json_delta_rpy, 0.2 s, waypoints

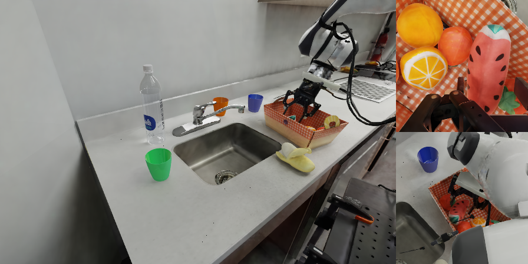R 463 -359 64, 15 47 -87, 93 24 29, 64. Camera 241 447 431, 59 -63 -51, -72 -69 0

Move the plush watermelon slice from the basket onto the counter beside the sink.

{"arm": {"position": {"x": 2.7, "y": 10.3, "z": -24.6}, "rotation": {"roll": -1.3, "pitch": -0.6, "yaw": -0.2}}}
